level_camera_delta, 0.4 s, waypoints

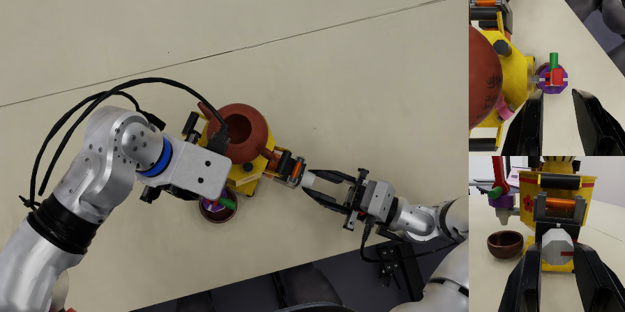R 118 738 121, -93 -6 36, 36 -7 93, 23. L -44 641 101, 46 87 -18, -37 0 -93, 23. Camera 833, 0 98 21, 100 0 0

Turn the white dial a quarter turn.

R501503501479501507477 L500500500500500500499
